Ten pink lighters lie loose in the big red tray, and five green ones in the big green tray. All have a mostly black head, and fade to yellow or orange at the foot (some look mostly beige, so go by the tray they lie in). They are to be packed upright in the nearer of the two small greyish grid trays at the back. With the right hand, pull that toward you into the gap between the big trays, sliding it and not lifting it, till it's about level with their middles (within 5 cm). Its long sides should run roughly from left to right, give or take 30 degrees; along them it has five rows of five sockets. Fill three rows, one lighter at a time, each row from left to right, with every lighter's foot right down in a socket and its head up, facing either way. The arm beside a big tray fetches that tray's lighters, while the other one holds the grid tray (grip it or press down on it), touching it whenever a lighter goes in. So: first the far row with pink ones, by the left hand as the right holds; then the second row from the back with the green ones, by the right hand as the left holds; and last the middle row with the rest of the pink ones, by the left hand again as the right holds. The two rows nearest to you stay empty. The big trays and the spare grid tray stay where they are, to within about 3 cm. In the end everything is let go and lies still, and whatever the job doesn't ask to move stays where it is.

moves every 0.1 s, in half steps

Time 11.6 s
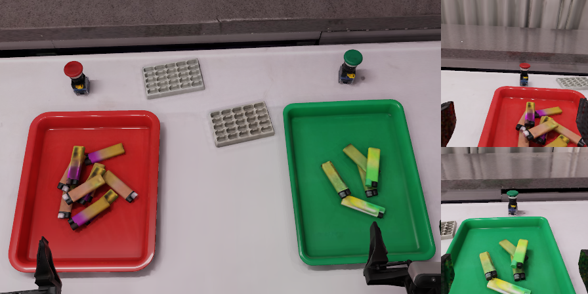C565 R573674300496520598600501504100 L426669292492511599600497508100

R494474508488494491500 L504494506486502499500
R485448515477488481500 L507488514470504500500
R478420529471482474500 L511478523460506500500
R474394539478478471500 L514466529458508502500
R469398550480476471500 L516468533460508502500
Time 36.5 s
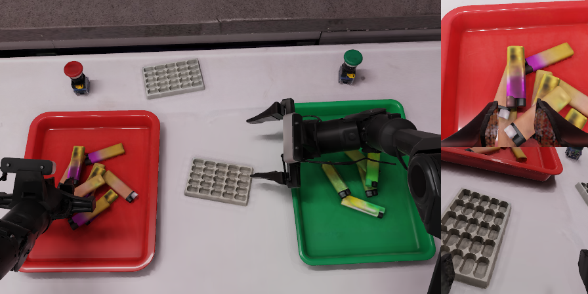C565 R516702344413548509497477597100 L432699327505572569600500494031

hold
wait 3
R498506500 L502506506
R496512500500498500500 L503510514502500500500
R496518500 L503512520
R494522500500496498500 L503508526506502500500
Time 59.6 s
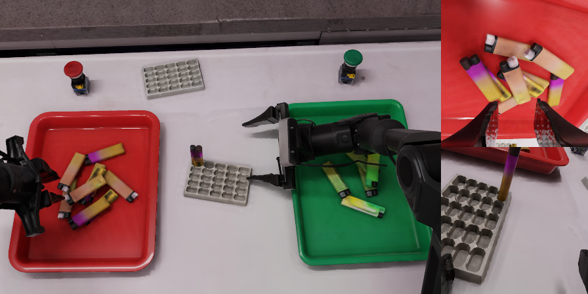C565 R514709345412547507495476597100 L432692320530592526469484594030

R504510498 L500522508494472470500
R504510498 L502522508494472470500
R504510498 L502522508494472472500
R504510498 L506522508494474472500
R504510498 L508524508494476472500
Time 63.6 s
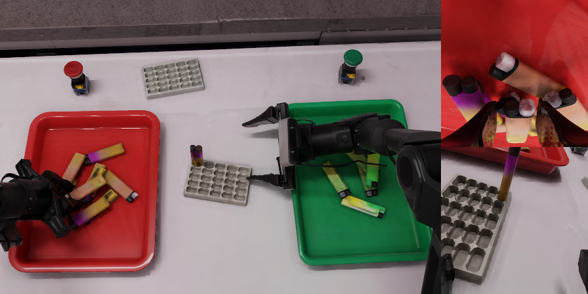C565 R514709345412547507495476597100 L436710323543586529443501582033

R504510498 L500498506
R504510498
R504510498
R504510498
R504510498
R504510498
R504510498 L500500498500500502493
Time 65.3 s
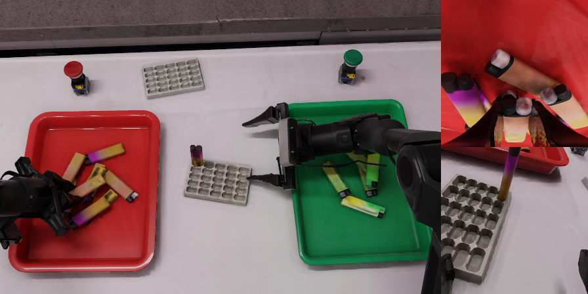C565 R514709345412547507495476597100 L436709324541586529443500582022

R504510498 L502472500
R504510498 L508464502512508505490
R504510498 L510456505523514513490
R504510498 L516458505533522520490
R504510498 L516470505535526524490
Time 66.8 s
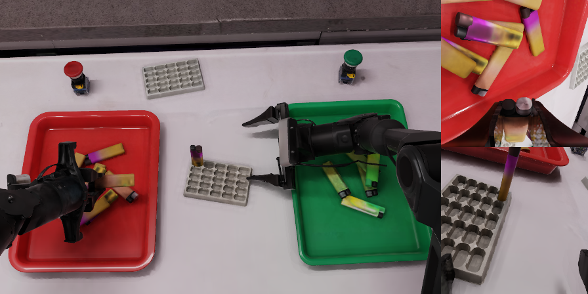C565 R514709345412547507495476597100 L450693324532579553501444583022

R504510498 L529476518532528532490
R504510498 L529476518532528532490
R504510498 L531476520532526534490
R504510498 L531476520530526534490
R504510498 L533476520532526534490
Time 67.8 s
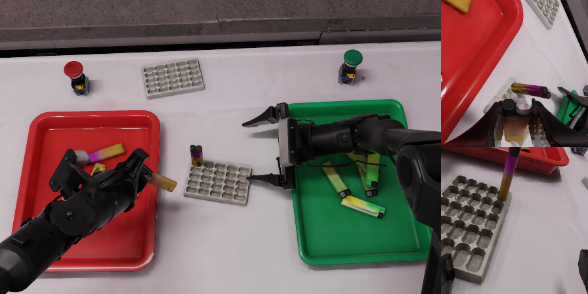C565 R514709345412547507495476597100 L471686326534569564557431545022

R504510498 L540474532538526540490
R504510498 L540474532538524540490
R504510498 L540474534538522540490
R504510498 L540474534538520542490
R504510498 L540476534540520542490
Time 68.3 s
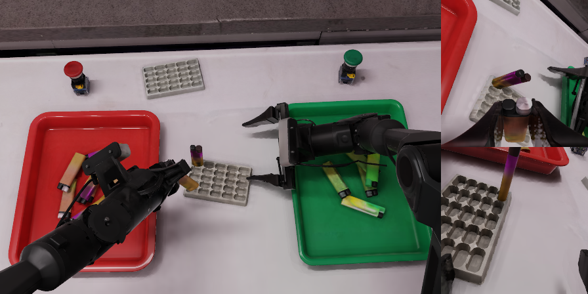C565 R514709345412547507495476597100 L483685327534565568578440518022

R504510498 L540476534540518544490
R504510498 L538478534538516544490
R504510498 L536476536539518548490
R504510498 L532478536539514548490
R504510498 L530478536539512548490
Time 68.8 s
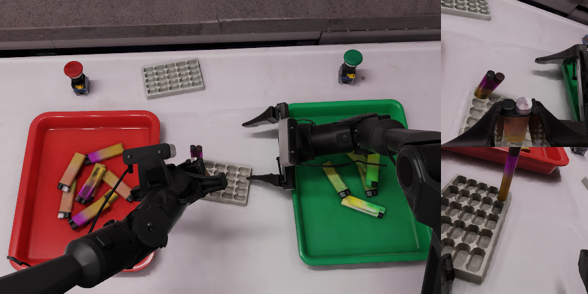C565 R514709345412547507495476597100 L493685329530561573592461495022

R504510498 L526478535537510550490
R504510498 L522476535537508550490
R504510498 L510474531532504538490
R504510498 L504474530530502538490
R504510498 L502474532530502538490
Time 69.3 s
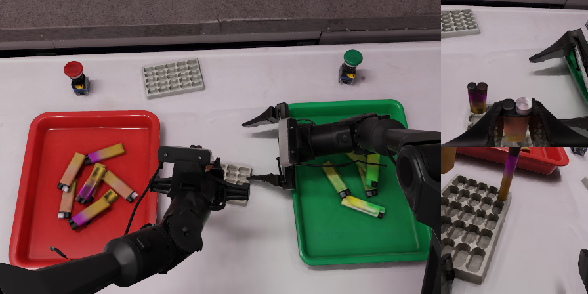C565 R514709345412547507495476597100 L499687331523558578597485483022

R504510498 L500472530528500536490
R504510498 L498474530526500531490
R504510498 L496474530525498527490
R504510498 L494476532525498527490
R504510498 L494476534525496527490
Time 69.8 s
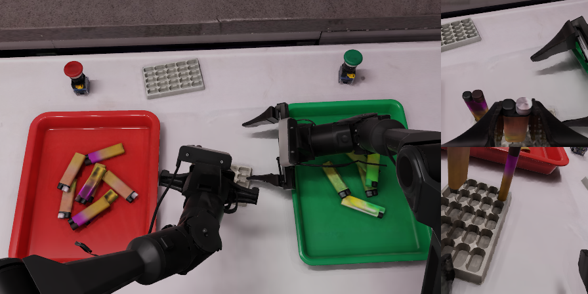C565 R514709345412547507495476597100 L501690333516557580598502479022

R504510498 L492472532523496523490
R504510498 L491466528521496517490
R504510498 L489462523521496513490
R504510498 L489460523519496511490
R504510498 L489460521520496509490
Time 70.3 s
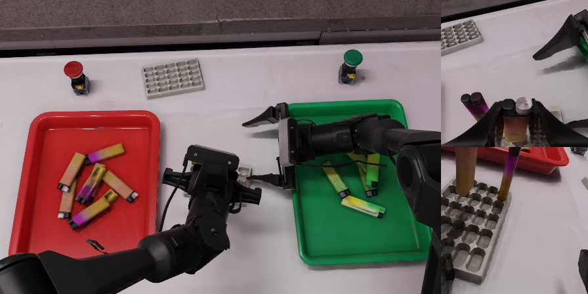C565 R514709345412547507495476597100 L502691334513557581597508479022

R504510498 L489458521520496509490
R504510498 L489464517518496507490
R504510498 L491472514514498505490
R504510498 L495480510508500502490
R504510498 L498488504
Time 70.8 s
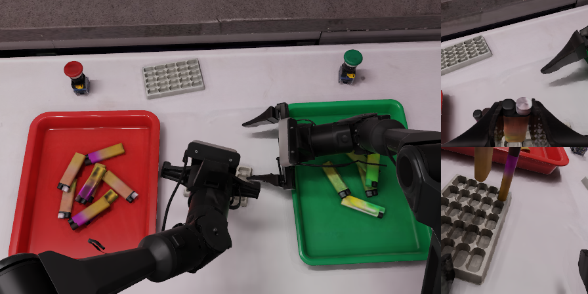C565 R514709345412547507495476597100 L501688336510551585597513481022

R504510498 L498492502
R504510498 L498494502
R504510498 L498496502
R504510498
R504510498
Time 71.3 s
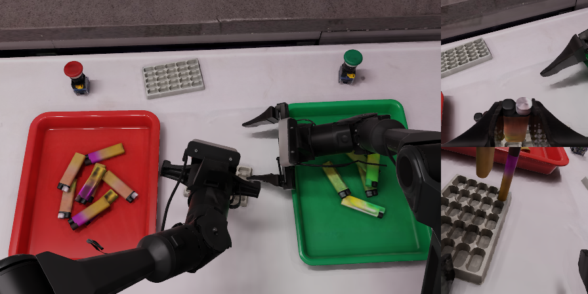C565 R514709345412547507495476597100 L501687337510551586597513481022

R504510498
R504510498
R504510498 L498514504
R504510498 L498526508
R504510498 L495538512
R504510498 L491550514
R504510498 L492546508
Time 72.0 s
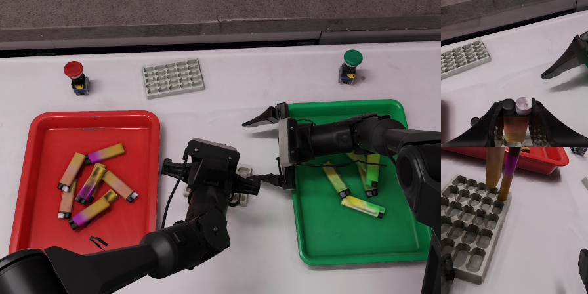C565 R514709345412547507495476597100 L501689339511549587597513480022

R504510498 L492542506
R504510498 L494540502
R504510498 L492540502
R504510498 L492536500
R504510498 L490532503
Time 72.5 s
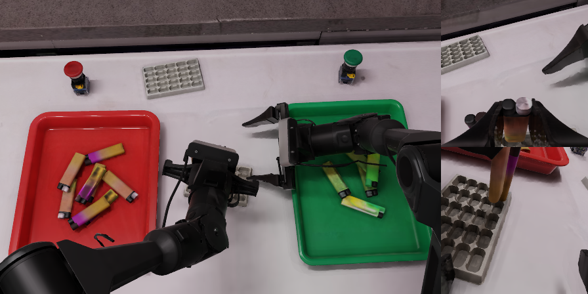C565 R514709345412547507495476597100 L501693340512549586597513480022

R504510498 L488530505
R504510498 L485532509
R504510498 L488528505
R504510498 L490526501
R504510498 L492522498
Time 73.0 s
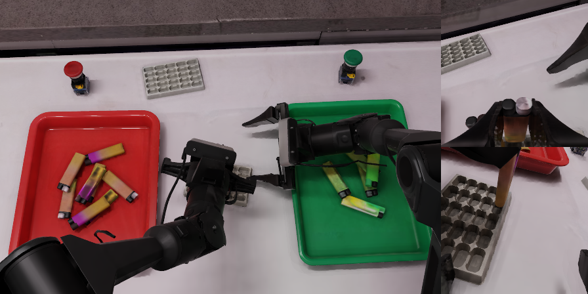C565 R514709345412547507495476597100 L500695341511549586597513480022

R504510498 L492520498
R504510498 L490520495
R504510498 L490520495
R504510498 L492516498
R504510498 L496510498
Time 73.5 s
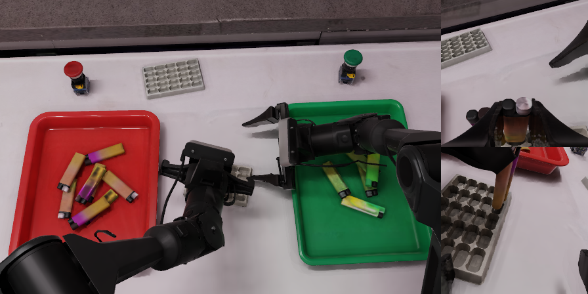C565 R514709345412547507495476597100 L499697341511550586597513480022

R504510498 L498504500
R504510498
R504510498
R504510498
R504510498
R504510498
R504510498 L498504498
R504510498 L498508498
R504510498 L498510498
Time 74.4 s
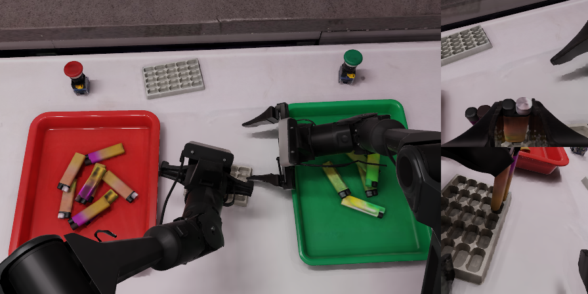C565 R514709345412547507495476597100 L499698341510551585597513481022

R504510498 L500510500
R504510498 L502508500
R504510498 L504508498
R504510498 L508508496
R504510498 L512508497
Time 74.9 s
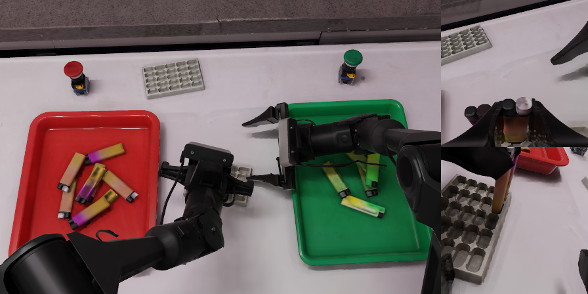C565 R514709345412547507495476597100 L499698341510550586597512481022

R504510498 L510506497
R504510498 L510506497
R504510498 L508502496
R506510498 L508500496
R504510498 L506500498
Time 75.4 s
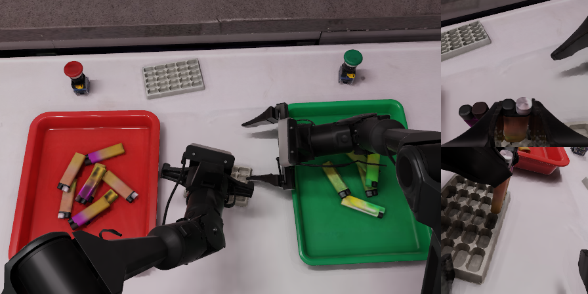C565 R514709345412547507495476597100 L499700341510551585597513481022

R506510498 L504504498
R506510498 L502504498
R504510498 L500506500
R506510498 L498504500
R506510498 L498502502
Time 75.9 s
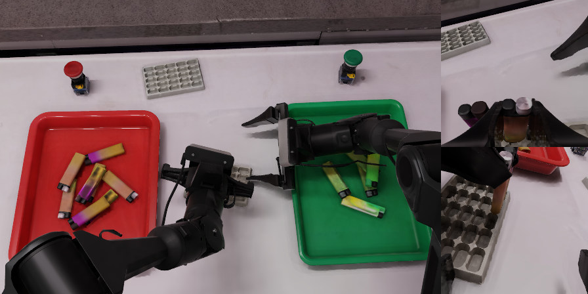C565 R514709345412547507495476597100 L499700341510551585597513481022

R504510498
R504510498
R506510498
R506510498
R506510498
R506510498
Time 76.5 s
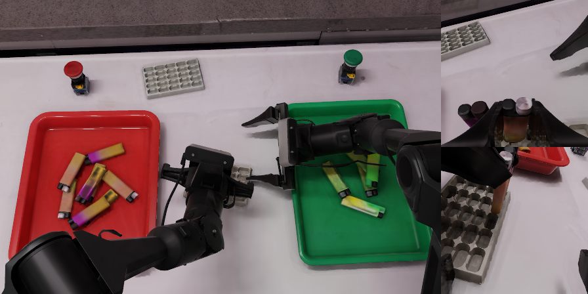C565 R514709345412547507495476597100 L499700341510551586597513481022

R506510498
R504510498
R506510498
R506510498
R504510498
R506510498
R506510498
R506510498 L500500500502500500514
R506510498 L500500500502500500508
R506510498 L500500500502500500505
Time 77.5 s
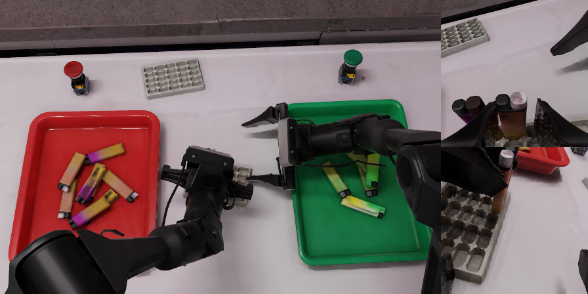C565 R514709345412547507495476597100 L499702341510551585597513480031

R504510498 L500490500
R504510498 L500488502
R506510498 L500488502
R506510498 L496482492
R506510498 L495476480
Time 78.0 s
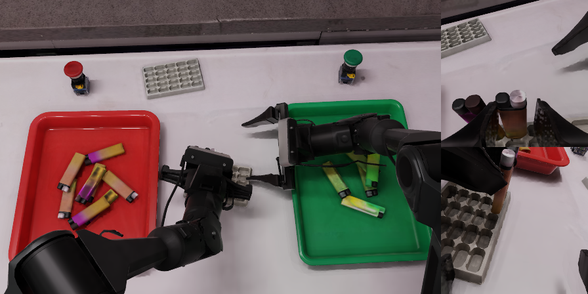C565 R514709345412547507495476597100 L498701341510551586597514480031

R506510498 L494468470
R506510498 L496466460
R504510498 L497466452498498500500
R504510498 L495468446
R506510498 L491472451493498488500
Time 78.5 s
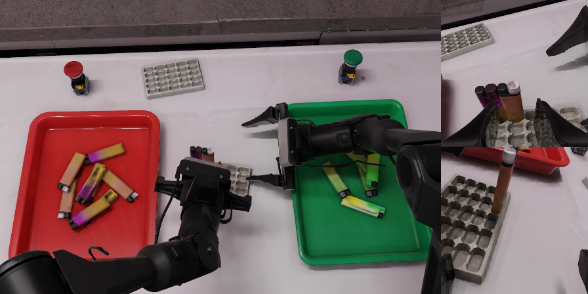C565 R514709345412547507495476597100 L497694332510550586597512481031

R506510498 L484478461487498473500
R506510498 L481486473482496461500
R506510498 L483494477476496457500
R504510498 L479500481474494457500
R504510498 L477504481472494456500
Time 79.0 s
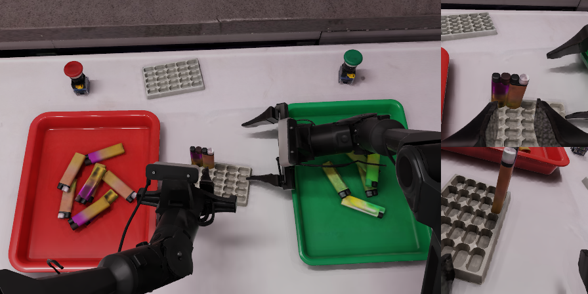C565 R514709345412547507495476597100 L492690328519555582598485487031

R506510498 L471506480470490458500
R506510498 L469508478470488458500
R506510498 L465508478470486460500
R506510498 L463512476468486460500
R506510498 L461514476468484462500
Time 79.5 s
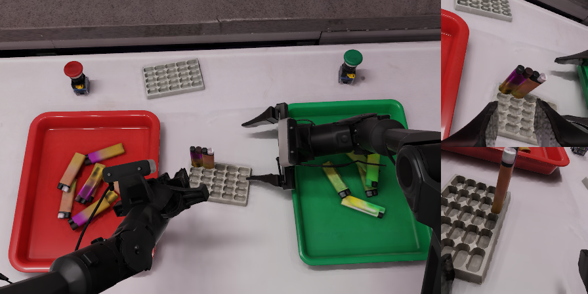C565 R514709345412547507495476597100 L483688325526561575590457504031

R504510498 L459516476468482462500
R506510498 L457516476468480464500
R506510498 L455518476466478464500
R504510498 L453520473466476466500
R506510498 L453522473466474466500
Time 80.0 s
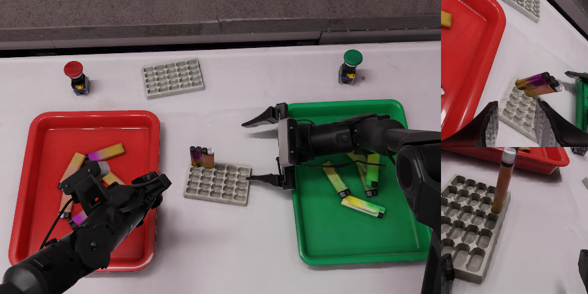C565 R514709345412547507495476597100 L473687322528565571576440525031

R504510498 L453524473466474466500
R506510498 L455526474466472466500
R506510498 L457526472466472466500
R504510498 L459528472466472466500
R504510498 L461528472466470464500
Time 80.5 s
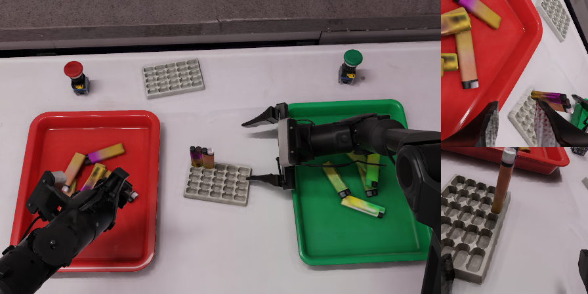C565 R514709345412547507495476597100 L460688319526570567553432550031

R506510498 L463526472466468462500
R506510498 L467526472464466462500
R506510498 L469526472464466462500
R506510498 L471530472464468462500
R504510498 L473532473464468462500
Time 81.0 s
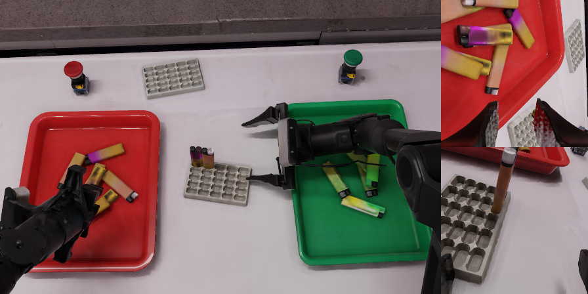C565 R514709345412547507495476597100 L450689317523574564527432569031

R504510498 L477530473464468462500
R506510498 L479528473464466458500
R506510498 L481528473464466460500
R504510498 L485528473464468458500
R506510498 L489528475462468458500
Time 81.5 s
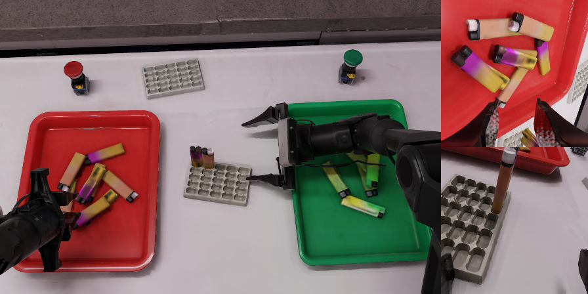C565 R514709345412547507495476597100 L440692314521579558493442581031

R506510498 L491528477462468456500
R506510498 L495528480460468456500
R506510498 L499526482460470456500
R504510498 L503526482458470454500
R504510498 L505526482459470452500
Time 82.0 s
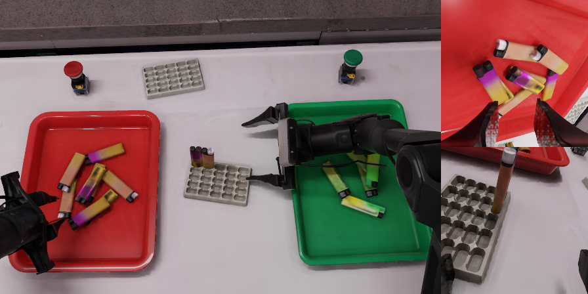C565 R514709345412547507495476597100 L433694312522584550464460584031

R506510498 L515522485468480460500
R506510498 L519522485466482460500
R506510498 L521522485466482458500
R506510498 L523520485468484460500
R506510498 L527520485468486460500
